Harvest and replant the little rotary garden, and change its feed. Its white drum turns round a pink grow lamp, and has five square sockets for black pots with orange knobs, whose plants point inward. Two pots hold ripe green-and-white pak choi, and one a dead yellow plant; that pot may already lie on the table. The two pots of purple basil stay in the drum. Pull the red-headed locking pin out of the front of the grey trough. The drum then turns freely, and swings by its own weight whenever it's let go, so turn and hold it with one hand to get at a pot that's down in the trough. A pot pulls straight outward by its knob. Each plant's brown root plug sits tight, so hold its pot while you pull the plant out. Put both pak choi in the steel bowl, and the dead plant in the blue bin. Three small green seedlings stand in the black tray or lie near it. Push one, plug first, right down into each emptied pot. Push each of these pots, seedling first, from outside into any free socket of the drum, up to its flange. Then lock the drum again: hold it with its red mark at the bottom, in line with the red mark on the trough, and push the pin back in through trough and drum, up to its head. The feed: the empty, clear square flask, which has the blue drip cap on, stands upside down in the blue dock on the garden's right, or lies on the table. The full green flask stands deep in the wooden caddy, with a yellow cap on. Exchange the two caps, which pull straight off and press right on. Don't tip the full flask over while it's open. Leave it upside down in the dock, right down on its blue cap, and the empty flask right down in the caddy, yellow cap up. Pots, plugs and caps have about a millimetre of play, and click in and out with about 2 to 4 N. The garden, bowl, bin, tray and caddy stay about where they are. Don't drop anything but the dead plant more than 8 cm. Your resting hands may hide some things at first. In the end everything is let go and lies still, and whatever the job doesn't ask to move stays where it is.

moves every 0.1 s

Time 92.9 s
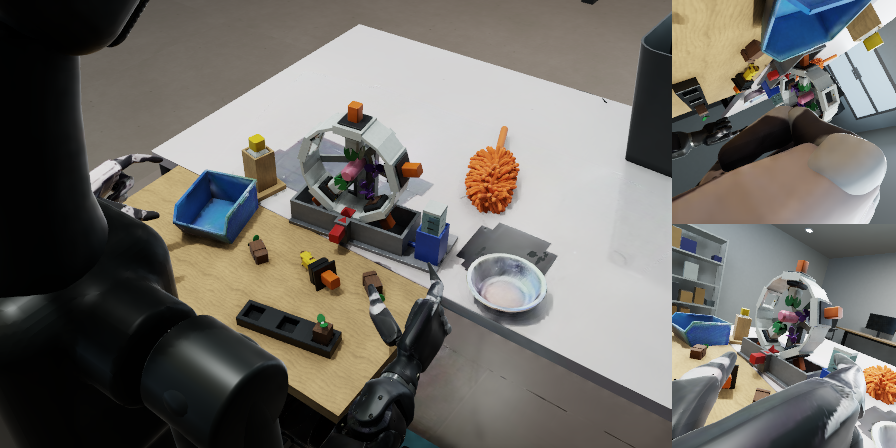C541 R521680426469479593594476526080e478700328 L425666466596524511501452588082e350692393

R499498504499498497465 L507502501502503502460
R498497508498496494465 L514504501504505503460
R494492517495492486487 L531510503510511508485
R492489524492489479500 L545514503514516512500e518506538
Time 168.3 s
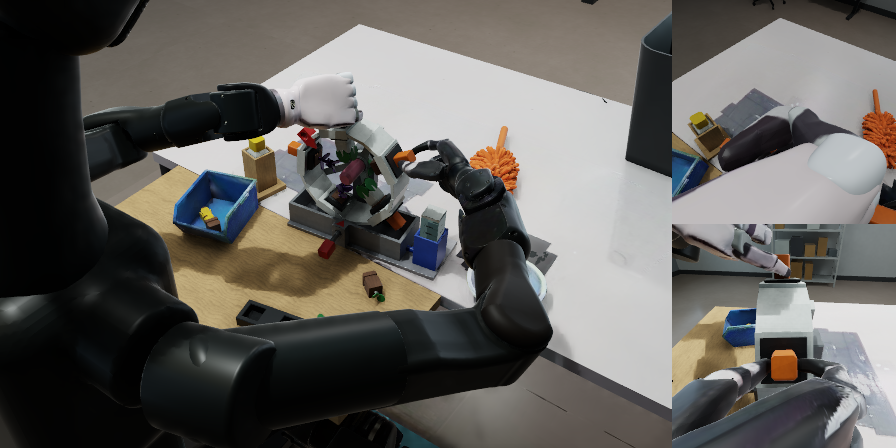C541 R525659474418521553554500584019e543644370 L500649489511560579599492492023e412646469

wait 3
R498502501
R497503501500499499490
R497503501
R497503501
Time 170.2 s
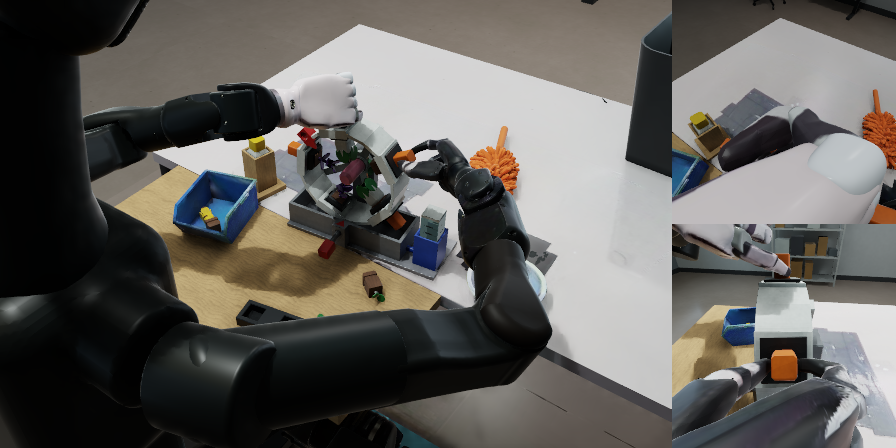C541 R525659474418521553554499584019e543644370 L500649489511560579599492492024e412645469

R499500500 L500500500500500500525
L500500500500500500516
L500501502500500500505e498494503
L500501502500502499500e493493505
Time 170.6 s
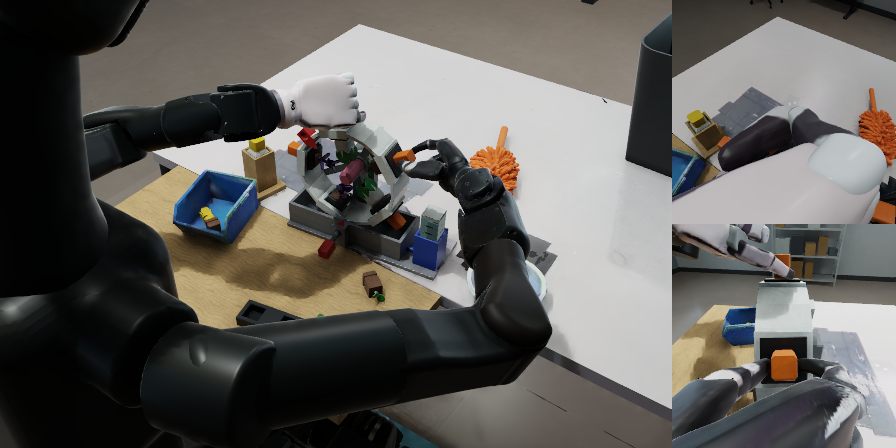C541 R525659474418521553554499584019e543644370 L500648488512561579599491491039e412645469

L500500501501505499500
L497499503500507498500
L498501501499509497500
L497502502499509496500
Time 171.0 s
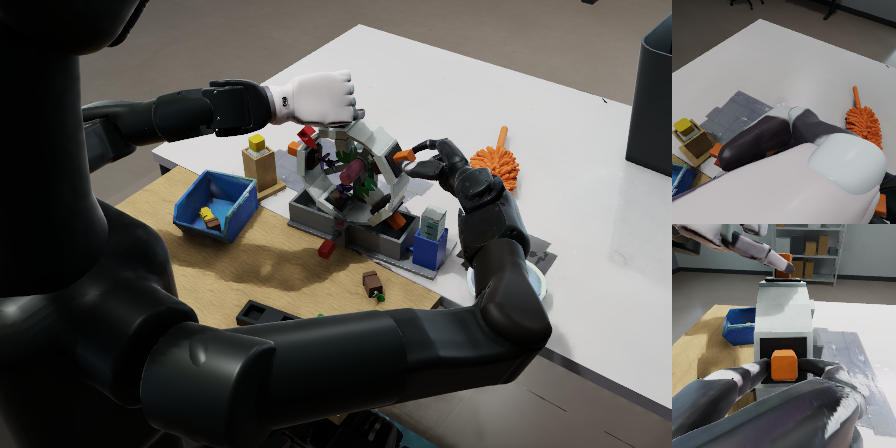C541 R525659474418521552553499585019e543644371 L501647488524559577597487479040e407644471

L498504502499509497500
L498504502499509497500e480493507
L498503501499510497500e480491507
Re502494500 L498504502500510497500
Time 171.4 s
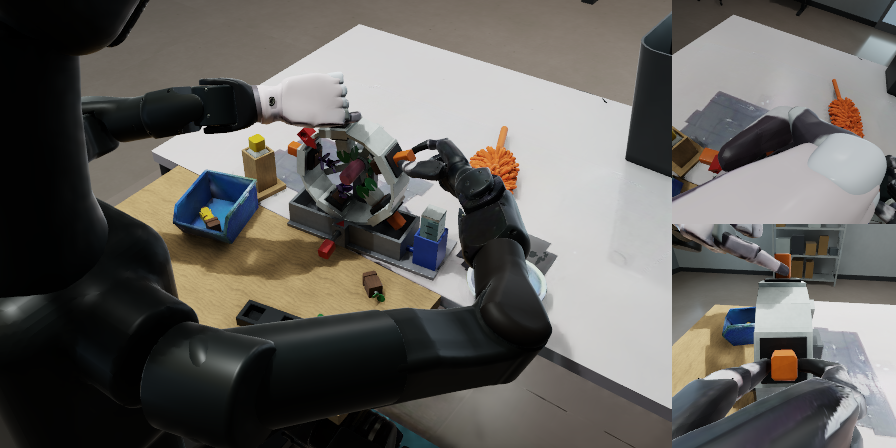C541 R525659474417521552553499585019e543644371 L501647487538558572592482466040e400643473

Re502493500 L498501503500509496500
L498502503499509496500
L498502503499508497500
L498502503499507497500e488490504
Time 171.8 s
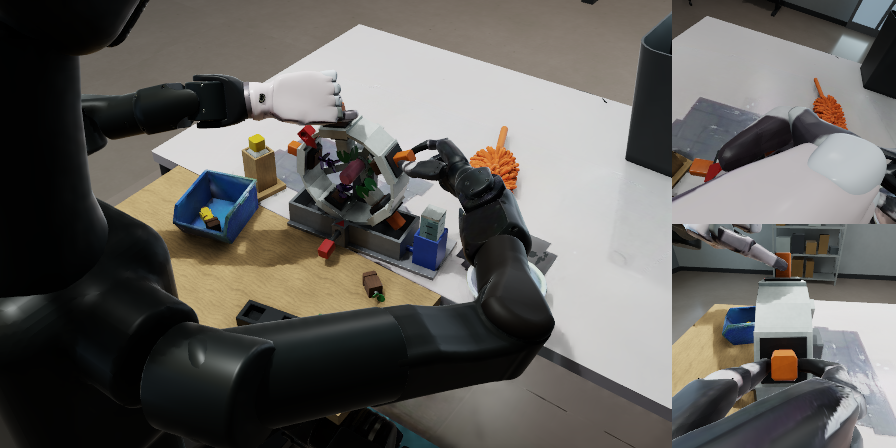C541 R525659474418522552553499585019e543642371 L501647488550556566586477454040e396642474

L498503502499507497500e489489504
L498503502500504500500
L498500502
hold
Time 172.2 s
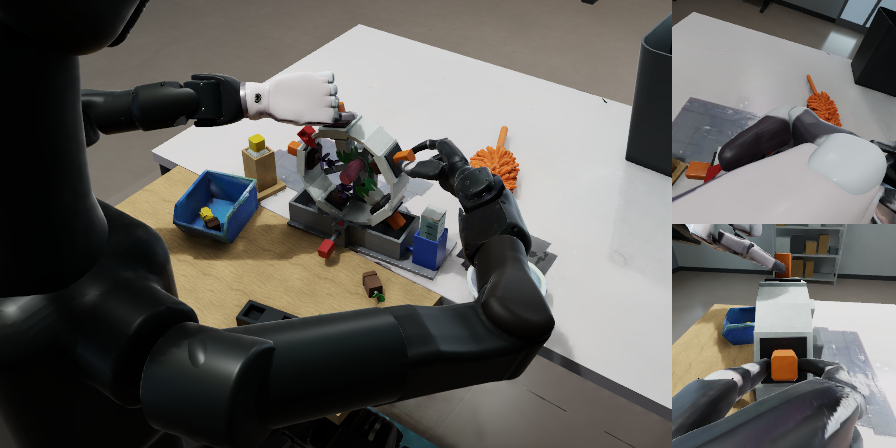C541 R525659474418522552553499585019e543642371 L501648488554556563583476450040e394640475

hold
hold
hold
hold
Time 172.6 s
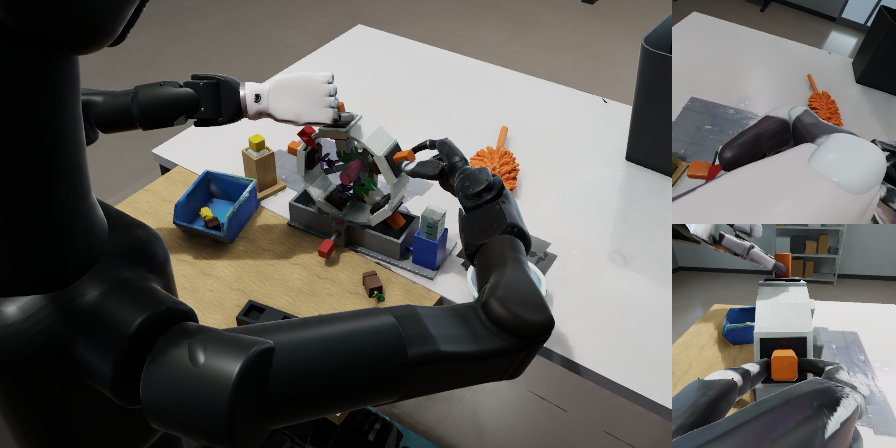C541 R525659474418522552553499585019e543642371 L500648488554556563583476450040e394640475

hold
hold
hold
hold
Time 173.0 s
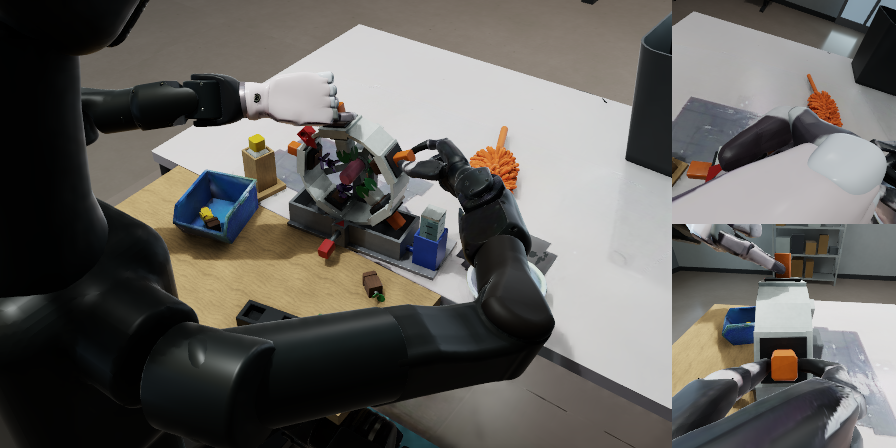C541 R525659474418522552553499585019e543642371 L500648488554556563583476450040e393640475

L500500500500500499460
L500500500500500499460
L501501500500500500486
L501501500500500500486
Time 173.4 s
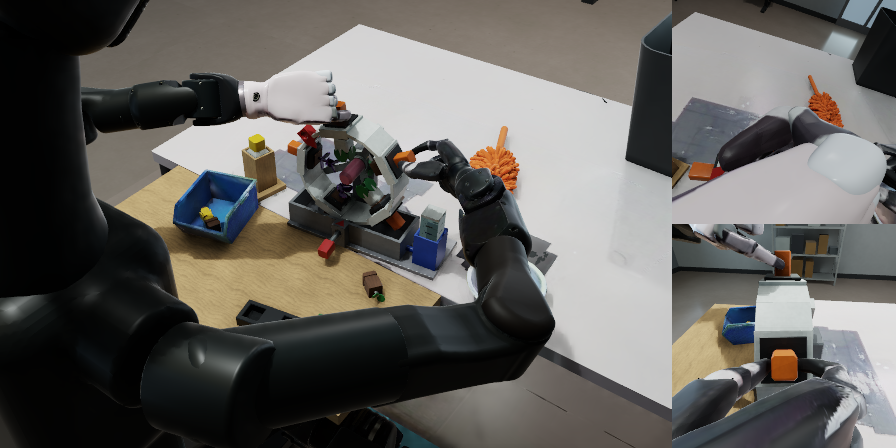C541 R525659474418522552554499584019e543642371 L500648489554556563584476451018e393639475

L500500500500500500486
hold
L499501500
L498501501
L498500501
L498496501
L498493500e497488503
L497487501e497485504
L496482501
L494470503
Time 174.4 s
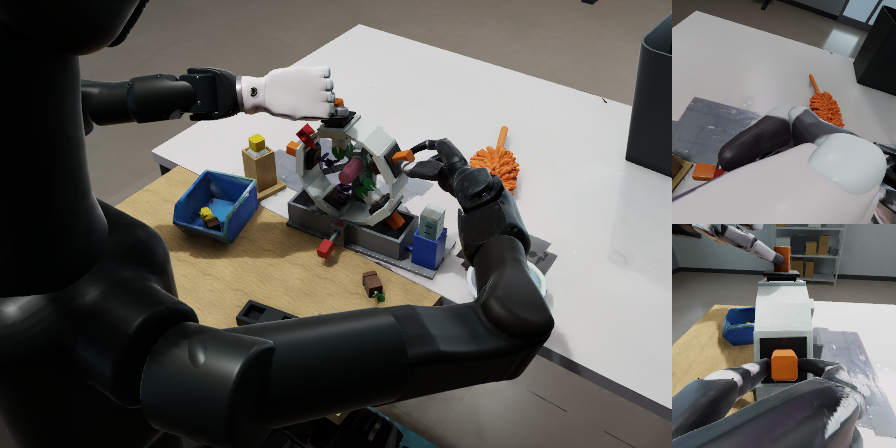C541 R525659474417521552553499585019e543642371 L499645489553557563584476451018e392635476

L493459504
L492452506
L492452506
L493464506e493468503
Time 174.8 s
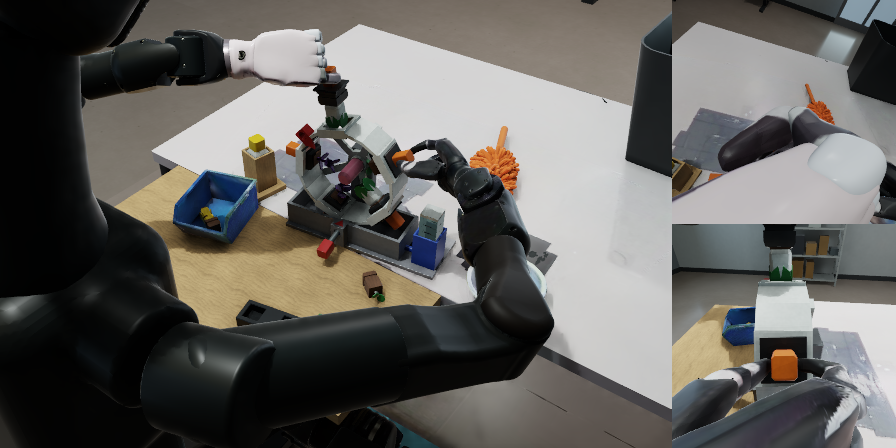C541 R525659474417521552553499585019e543642371 L496631490554557562583475450018e390627477

L495474505e494473502
L497486504
L499492501
L500496500
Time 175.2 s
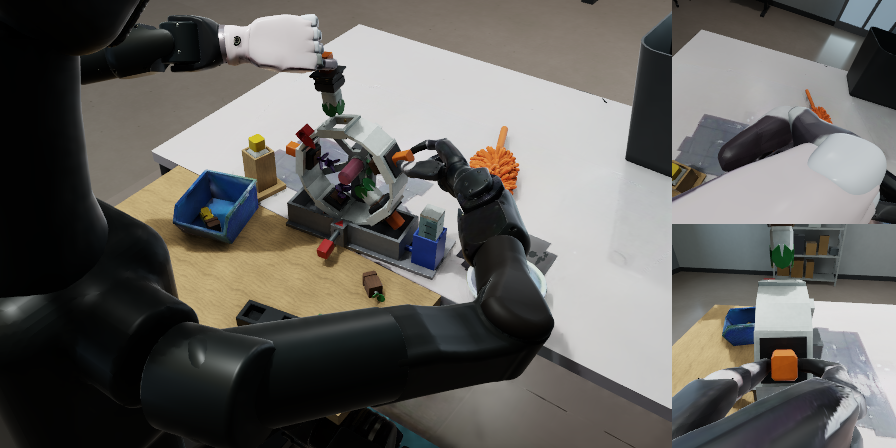C541 R525659474417521552553499585019e543642371 L495627491554556563583476450018e389621478

L500497501
L500497501
L500496500
L500497500
L499498501
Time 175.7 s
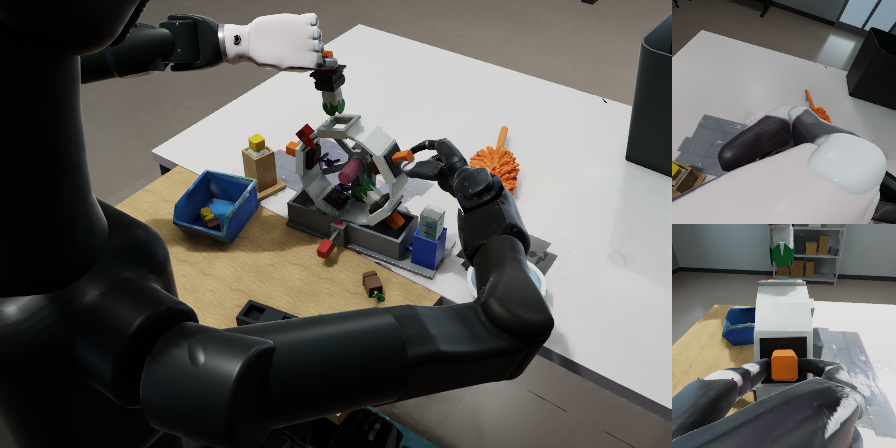C541 R525659474417521552553499585019e543642371 L495626491554556563583476450018e389621478

hold
hold
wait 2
R500500500500500500537 L503496498499501497490
R500500500500500500537 L505492495498503494490
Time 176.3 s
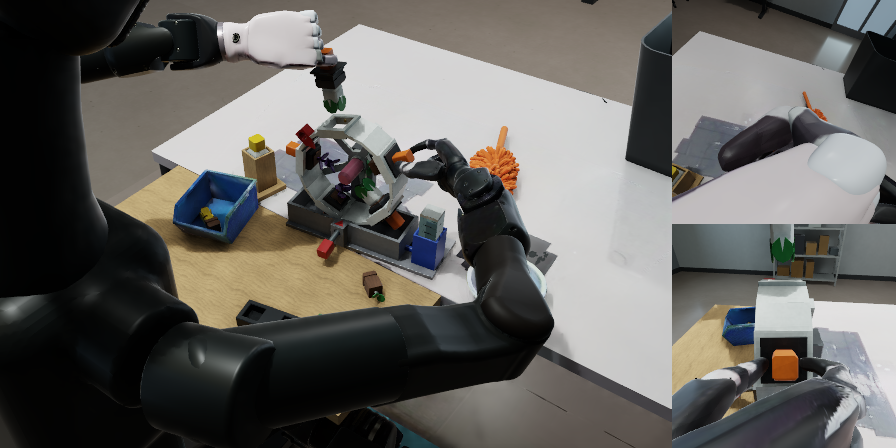C541 R525659474417521552553499585036e543642371 L495624490557554562582473449018e389622478

R505499497500500500522 L511488489494507486490
R510497493500500500505 L515486485491511480490
R520494488 L517490479487513476490
R528492484 L517492476484514472490
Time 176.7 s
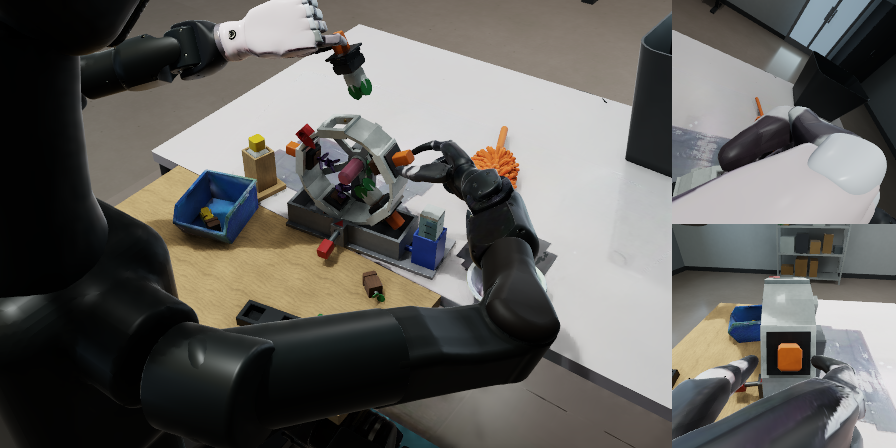C541 R528659471416522550552500586046e545642368 L501614483581538545559444442018e392631476

R524490483504501503500 L515496474481514471490
R516487484508500506500 L512500474480514471490
R498481481517498504500 L507500474479513471490
R484475478525496501500 L505501474477512471490
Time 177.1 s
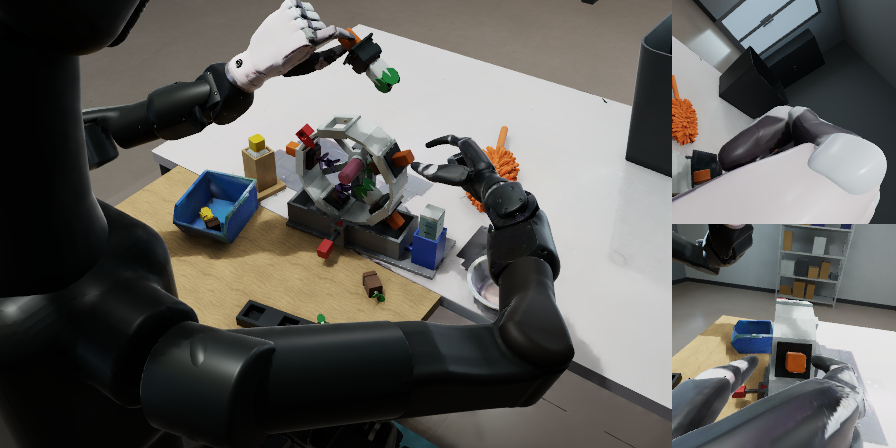C541 R530650465414509551549486586046e547644362 L504609473598505521515413453018e401650470

R476477479528499490500 L502501474478511472490
R476483483529505481500 L500502474478510473490
R477482484528507478500e493526483 L499503478481508478490e532544458
R481484486526508477500e491527487 L500503481485506483490e529537459
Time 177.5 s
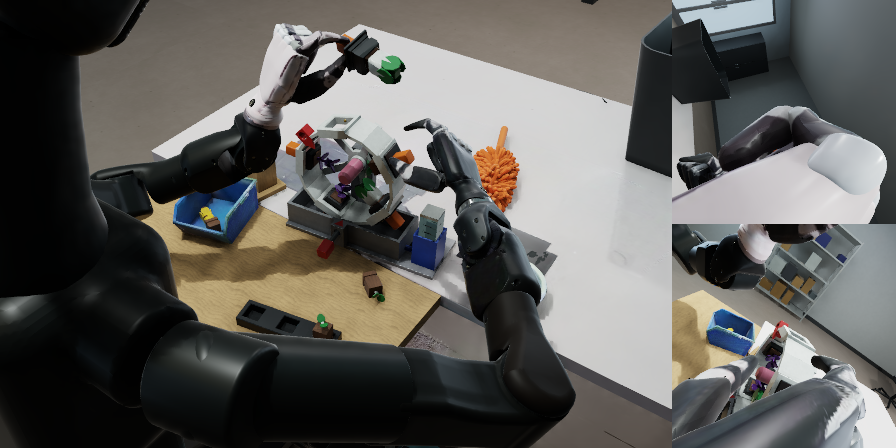C541 R522641459421512560542438567046e546652354 L503607464596474512477405477018e413666457

R485485486526510478500 L499503487489505489490
R483487486526511478500 L500503491493504493490
R485485484526512478500 L500503495497502497490
R486484483525513478500 L501503497e505508489
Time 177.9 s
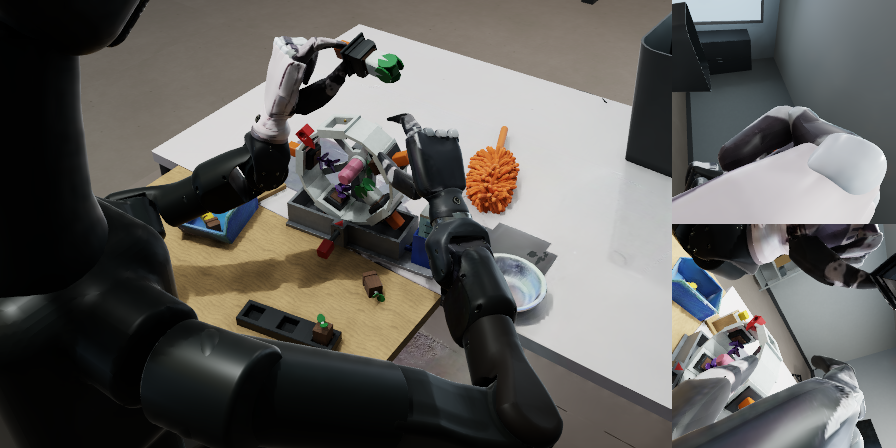C541 R515635453437511577521407531046e543659351 L502607462593466511468407485018e418672450

R487482482525514478500 L501502498e505508489
R488479481525515479500 L502503498
R489475482523519480500 L501503499
R490472482522522481500 L502503498
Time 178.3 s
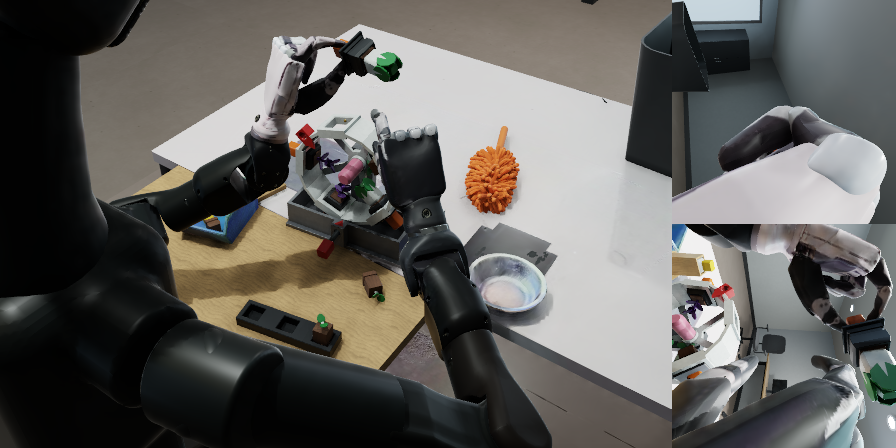C541 R512628447458502591495400500046e541663349 L502606462593465511467407486018e419673448

R494466482519525486500 L501502499
R498463484517527490500e480524508 L501501498
R499467487513524496500e472530513 Le503504494
R502474490510519503500 Le503504494
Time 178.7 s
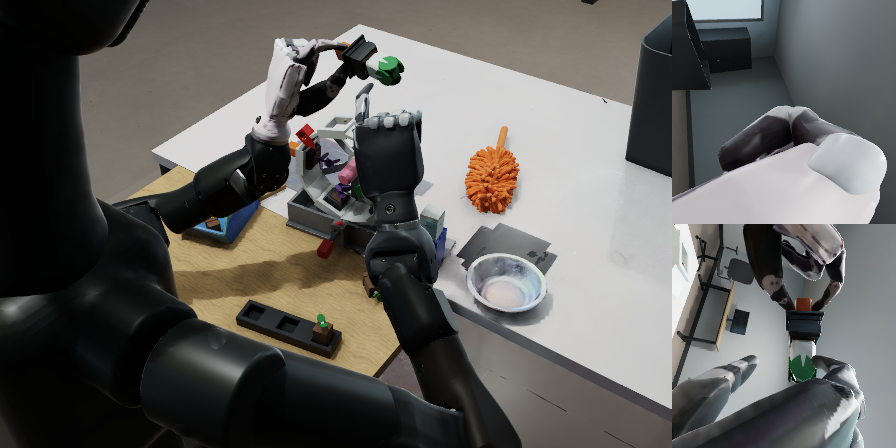C541 R511613441497483598471406483047e534671352 L503607461594466510468406486018e420674447

R501484493506513504500
R501488495504508504500e474521513
R501494497502504503500e483513508
R500498498
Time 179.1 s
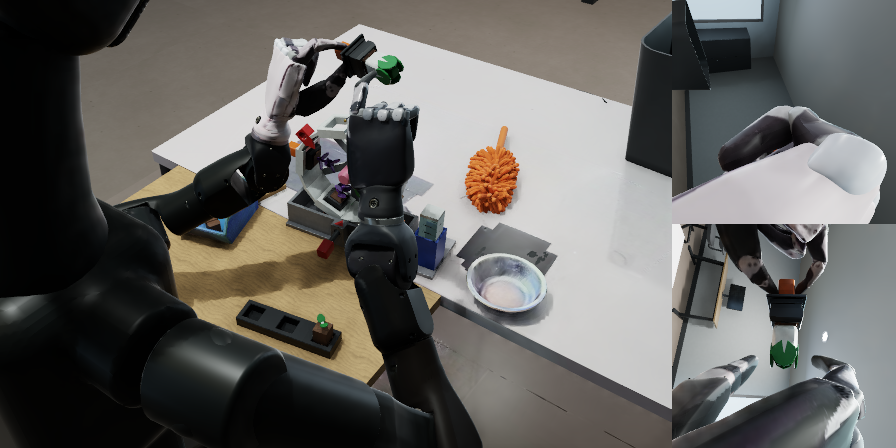C541 R511609440508479597473406481047e526678356 L503607461593466510468406486018e420674447

hold
hold
hold
hold
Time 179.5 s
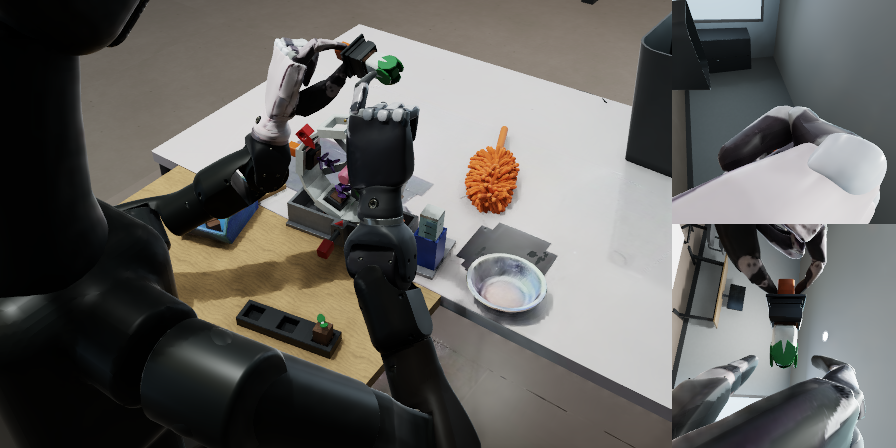C541 R512609439508478597473405481047e525678357 L503607461594466510468406486018e420674447

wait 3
R500499505
R500497510
R501494517e486504520
R500491521500499501500e481505527
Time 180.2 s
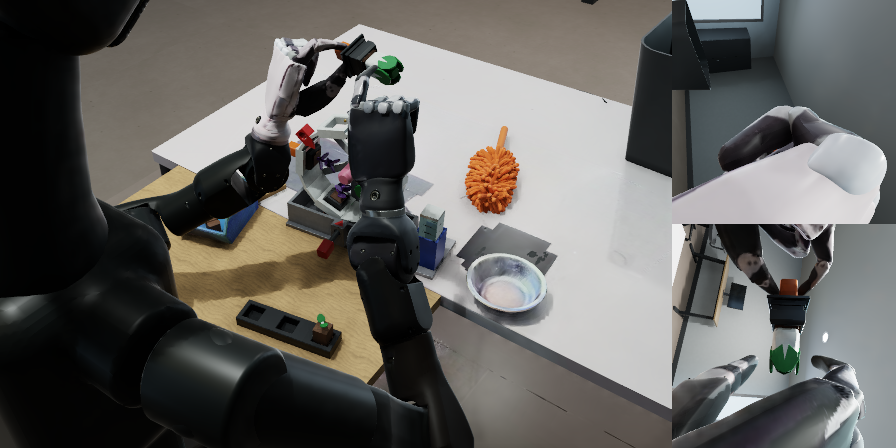C541 R512608443508479598472406482047e523678360 L503607461594466510468406486018e420674447

R500492520501499503500
R499493518
R499494514
R499494511e482505516
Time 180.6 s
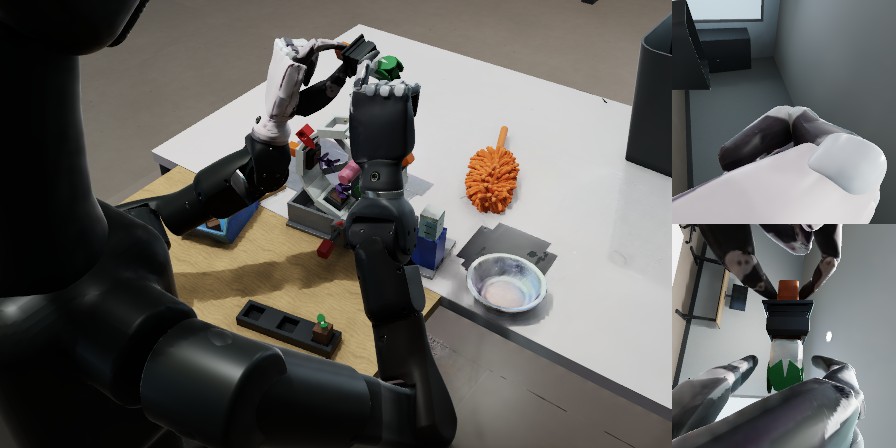C541 R513606450508480598473405483047e520678366 L503607461594466510468406486018e420674447

R499496506e483507512
R500498502
hold
hold
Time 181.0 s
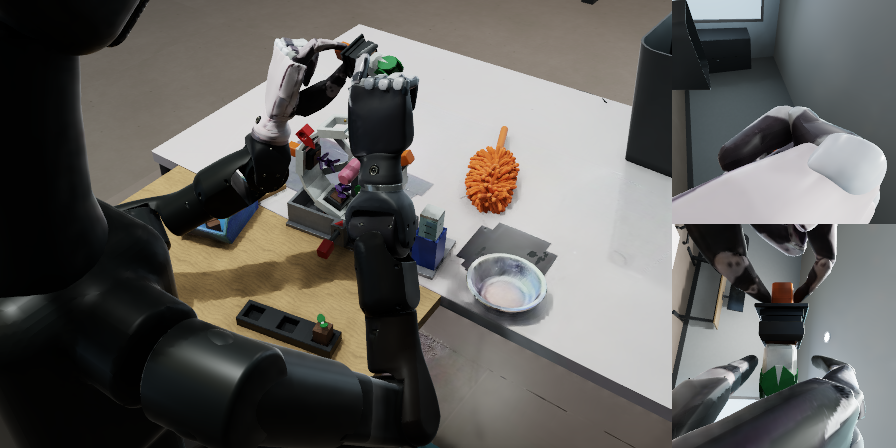C541 R512605451508479597474405482047e516680369 L503607461594466510468406486018e420674447

hold
hold
R500500500500500500460
R500500500500500500460
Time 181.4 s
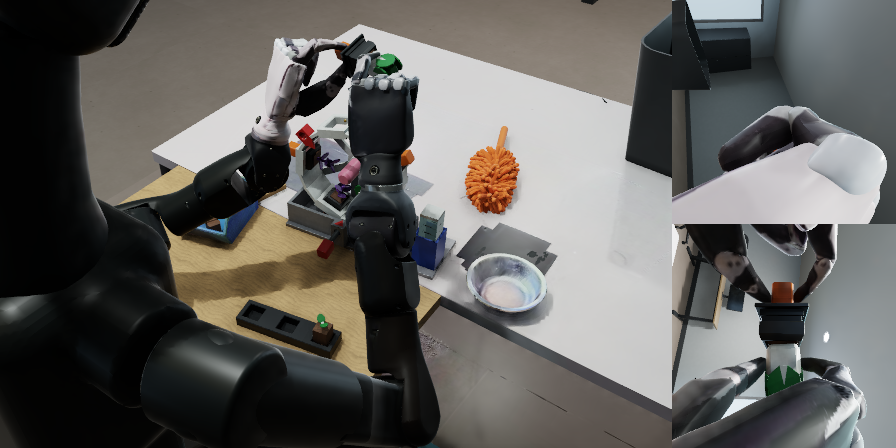C541 R512605451508479597474405481027e516680369 L503607461594466510468406486018e420674447

R500500500500500500476
R500500500500500500478
R500500500500500500478
R500500500500500500478
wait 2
R502500497
R504499495
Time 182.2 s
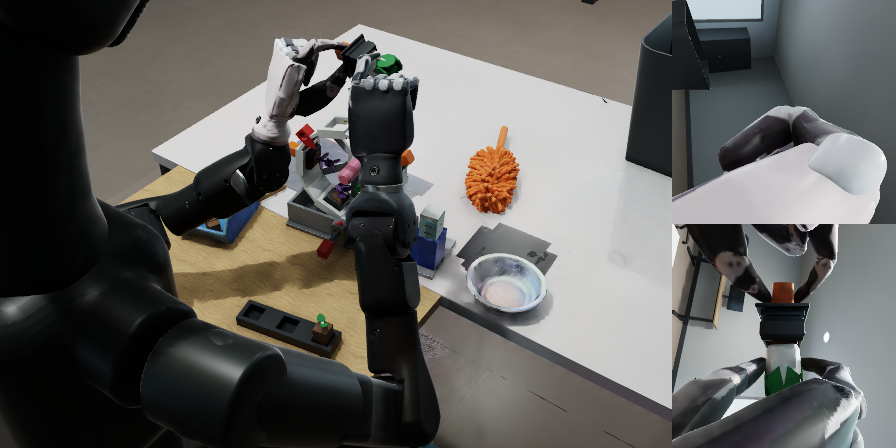C541 R512605451508479597474405481026e516680369 L503607461594466510468406486018e420674447

R508499491e495505496
R511499488e495506494
R518499482 L499500503
R521499479 L499500502
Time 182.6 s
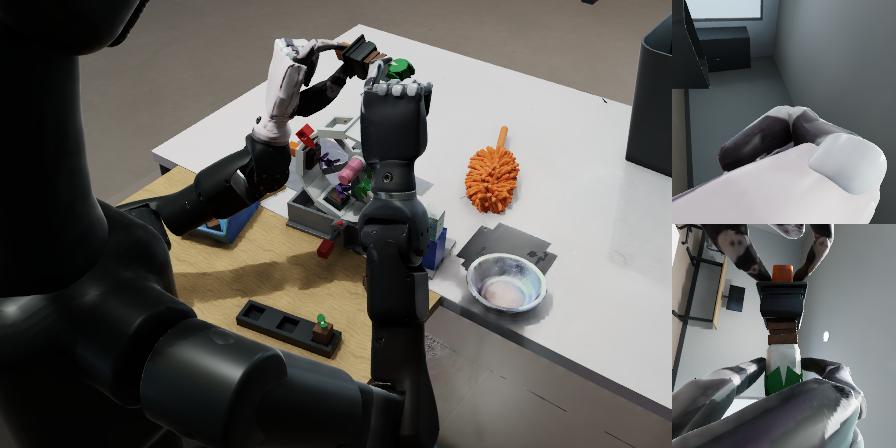C541 R517605446507479597475405481026e516681366 L503607461594466510467407486018e420674446

R522507487495499501490
R521515497491497502490
R528530507484497505490
R536541512479498508490
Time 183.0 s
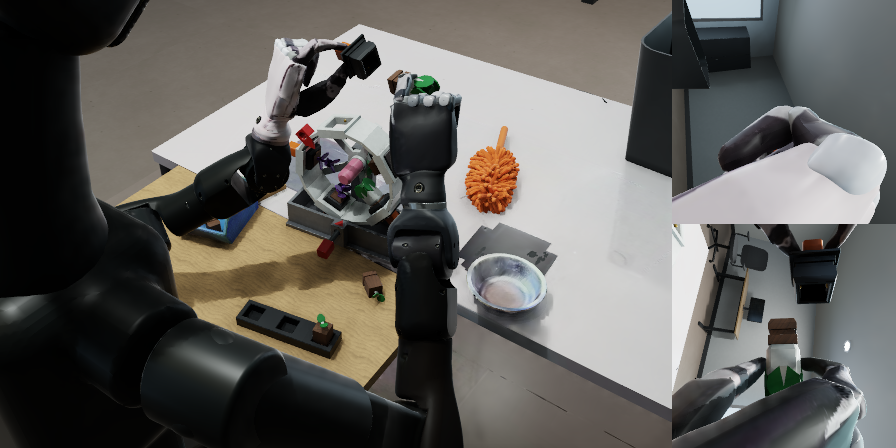C541 R524610445503490599479403491026e521680359 L503607461594466510467407486018e420674446

R542550513476500510490
R543553512475501511490
R543556510474502512490
R543555507474502513490
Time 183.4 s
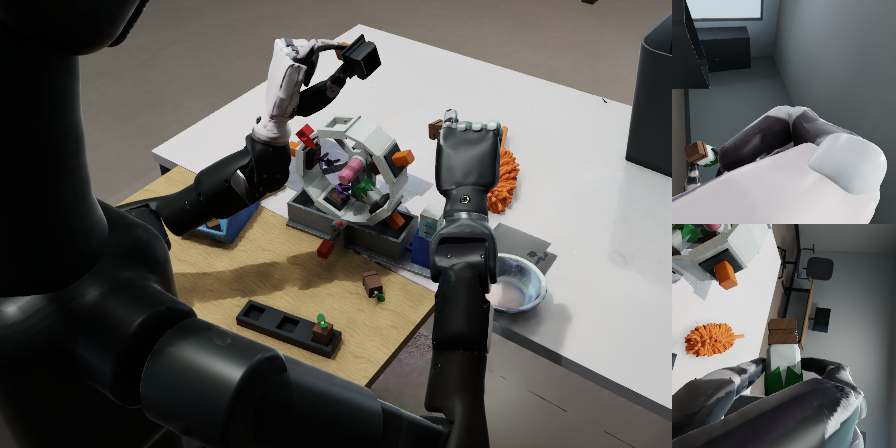C541 R542635452500530595498405530026e528677352 L503607461594466510467406486018e420674446

R541555504474502514490
R540555502473503515490
R538554499473504517490
R536554496473504519490
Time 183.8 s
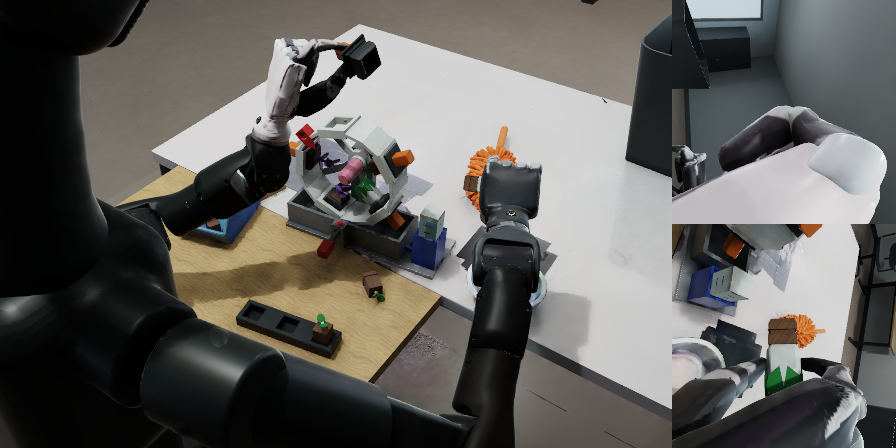C541 R557660452491564577522426564026e534672350 L503607461594466510467406486018e420674446

R532555493473505521490
R530555491473507522490
R523548491476508521490
R518542492478509520490
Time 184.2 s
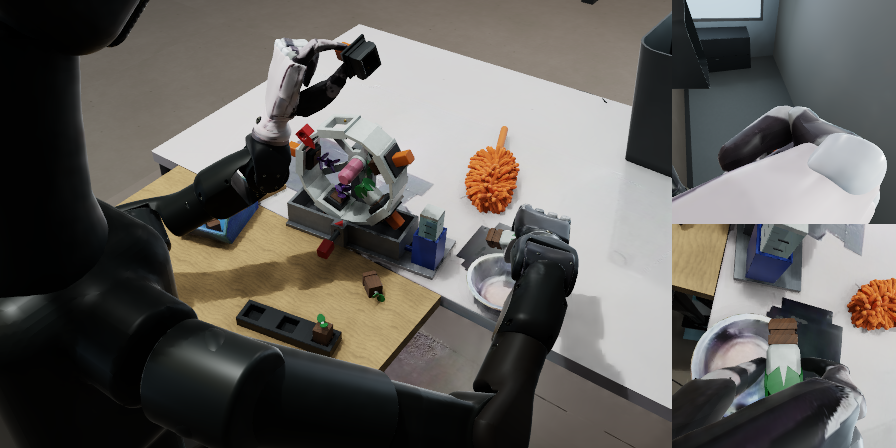C541 R566682448475581553544461581026e537667353 L503607461594466510467406486018e420674446

R509533497486506514490
R504526501493504508490
R498528503497501504490
R497531503
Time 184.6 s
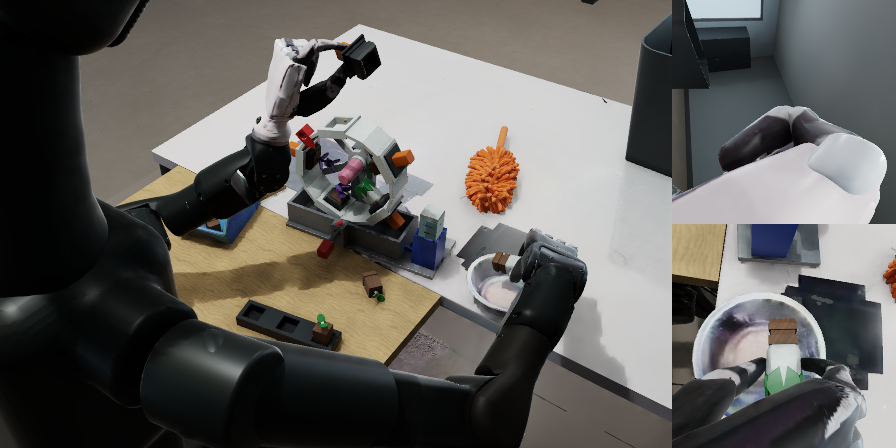C541 R570694446467584543554479582026e537665358 L503607461594466510467406486018e420674446

R497525501
R497520500
R498511500
R498504501
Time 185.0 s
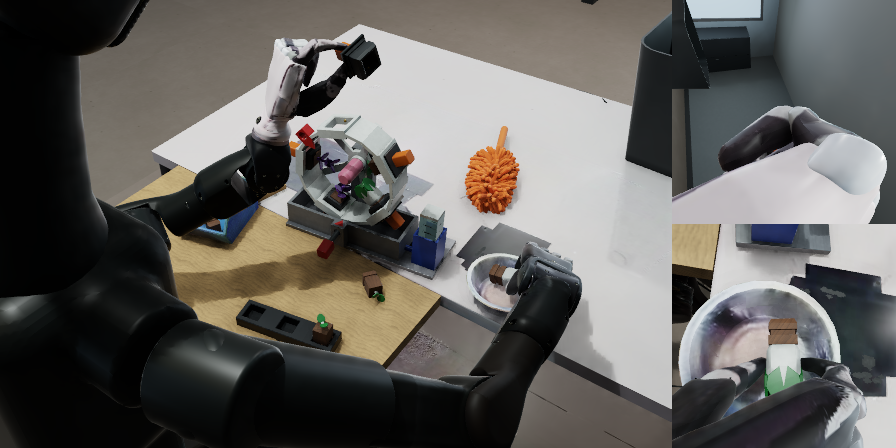C541 R570701447467584543554479582026e535667359 L503607461594466510467406486018e420674446

R498501501
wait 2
R499500501500499500520
R499500501500499500520
R500500500500500500512
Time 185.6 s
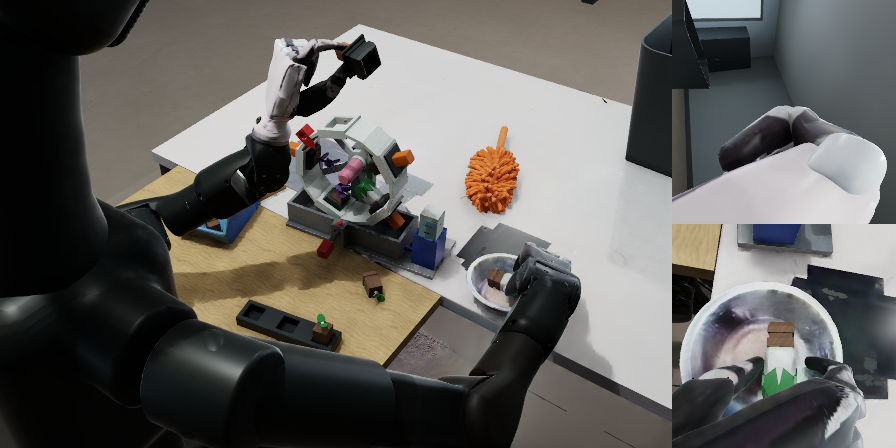C541 R569702447467584543553479582036e535667359 L503607461594466510467406486018e420674446

hold
hold
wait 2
R501493499
R502487498
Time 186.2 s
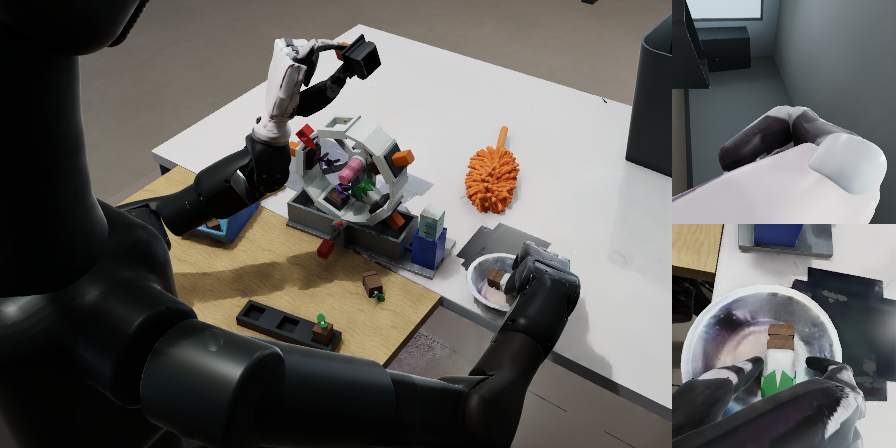C541 R569701447467584543553479582037e535667359 L503607461594466510467406486018e420674446

R504475495
R507465493
R509458494
R508457496
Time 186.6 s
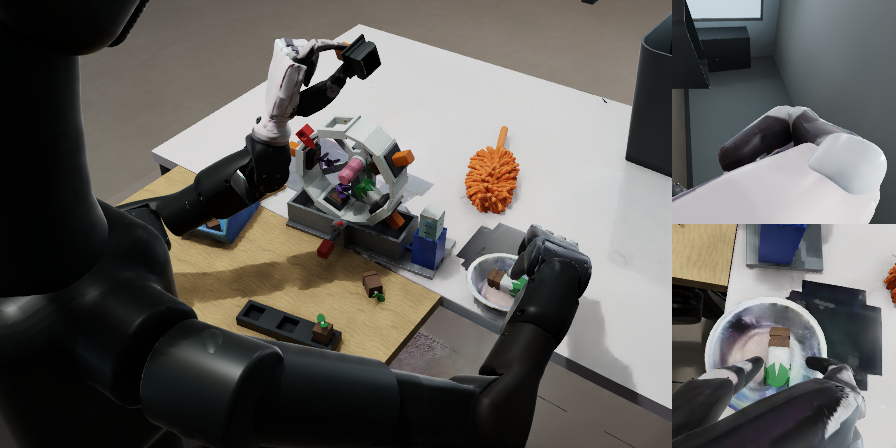C541 R570689445466584542552480583037e538664357 L503607461594466510467406486018e420674446

R503471497499499493500
R498485498498496486500
R485498495495491477500
R474504492494487471500
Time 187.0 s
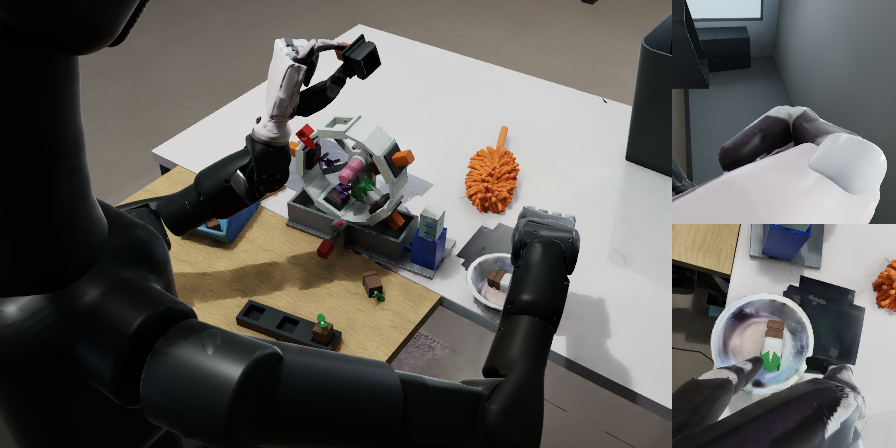C541 R569682444481591538543473586037e540662355 L503607461594466510467406486018e420674446

R460508489494483468500
R451509487495481468500
R443509483497479468500
R439510481499479468500
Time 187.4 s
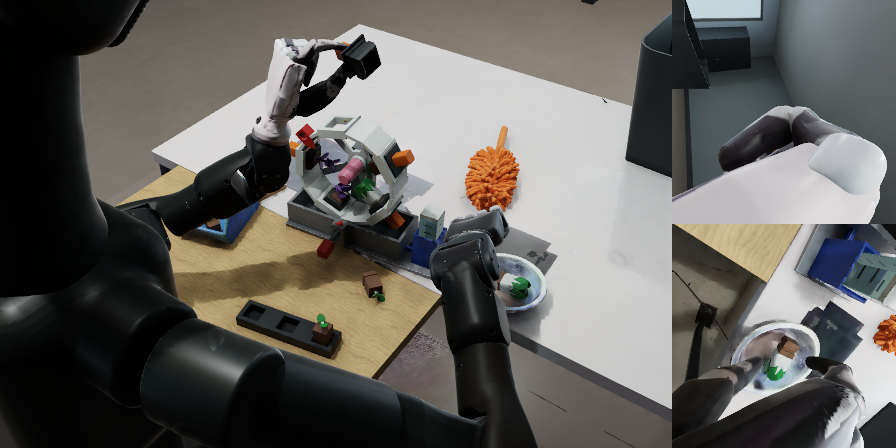C541 R551683441518593533503466594037e538667346 L503607461594466510467406486018e420674446

R435511479502478471500
R432511478504477474500
R432511475505477476500
R432512473505477478500
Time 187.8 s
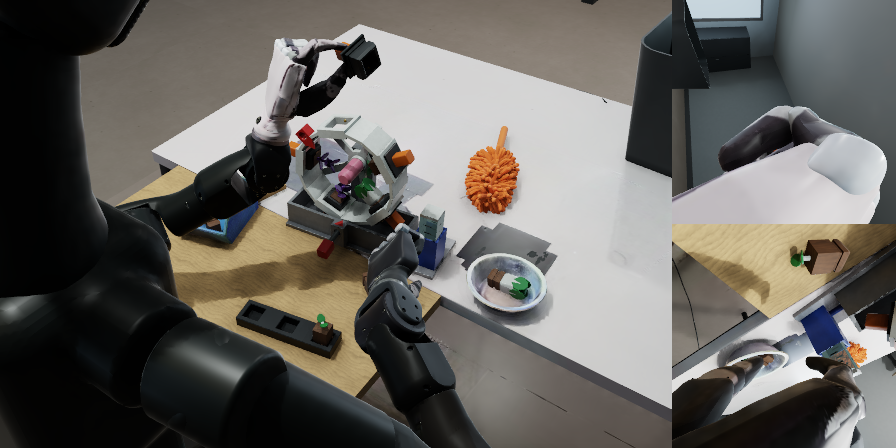C541 R522684433544572553455467583037e533674334 L503607461594466510467406486018e420674446

R435513470505476479500
R437514468505476480500
R443518464502477480500
R447521461500478481500
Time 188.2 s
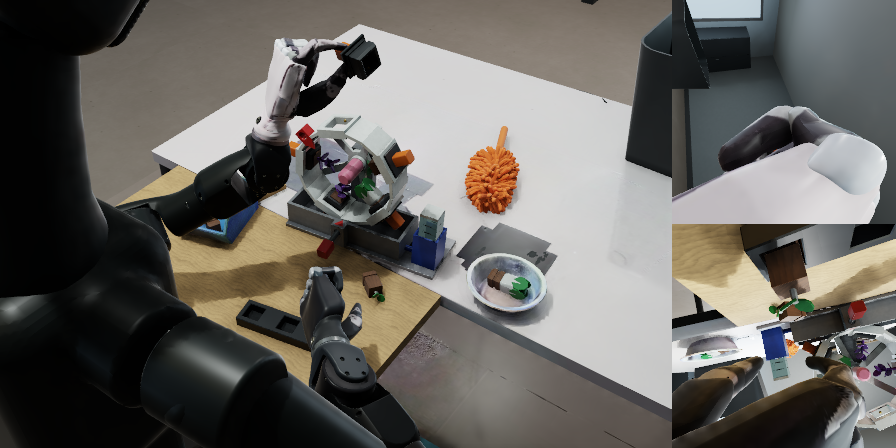C541 R497687422543552574422480559037e529677324 L503607461594466510467406486018e420674446

R461521464498483484500
R472522468496488487500e504492484
R485517478496492491500e507491493
R493511486497495494500
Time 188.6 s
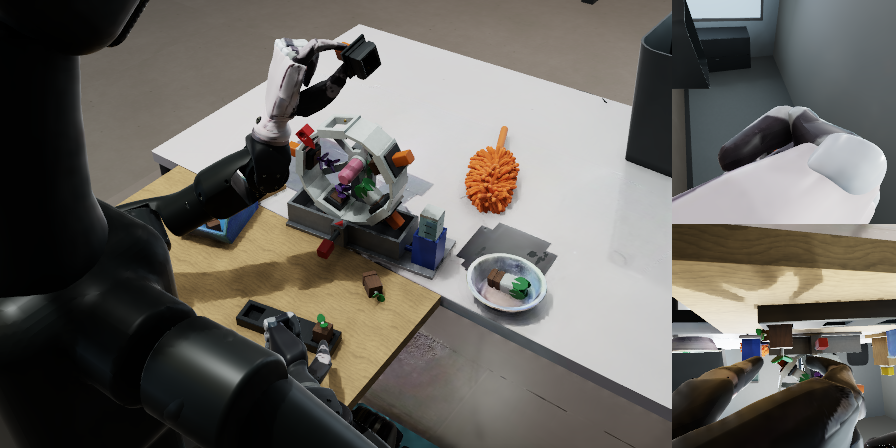C541 R486695411538549579411495545037e529676317 L503607461594466510467406486018e420674446

R500503495500499496500
R499502498
Re503498502
Re504497502
